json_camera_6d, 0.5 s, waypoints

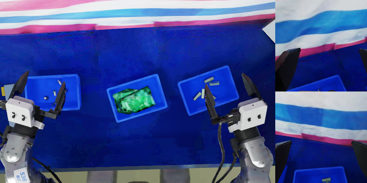R 195 -18 672, -29 -92 28, 96 -29 5, 82. L -210 -24 686, 27 -92 28, 96 28 -2, 82. Camera 877, 0 3 -100
{"right": {"position": [0.195, -0.018, 0.672], "rotation": [-0.037, -0.282, -0.959, 0.957, -0.288, 0.048], "gripper": 0.082}, "left": {"position": [-0.210, -0.024, 0.686], "rotation": [0.055, -0.273, -0.960, 0.960, 0.278, -0.024], "gripper": 0.082}}

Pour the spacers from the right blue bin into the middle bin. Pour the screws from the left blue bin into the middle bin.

{"right": {"position": [0.225, -0.021, 0.707], "rotation": [-0.068, -0.408, -0.910, 0.952, -0.299, 0.063], "gripper": 0.037}, "left": {"position": [-0.247, -0.011, 0.707], "rotation": [0.027, -0.376, -0.926, 0.977, 0.207, -0.056], "gripper": 0.037}}
